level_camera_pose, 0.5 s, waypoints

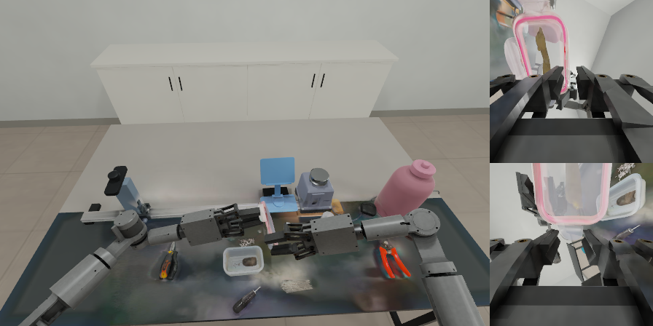R 74 593 277, -92 39 3, 37 90 -24, 35. L 31 577 352, 98 -18 12, -21 -94 27, 20. Base. Camera 818, 0 72 70, 100 0 0
R518648319408539503537590476035 L508644338598482512479406527020 B500500500

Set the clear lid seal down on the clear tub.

R519651320411546495546589495000 L474645334598482512479406527022 B500500499
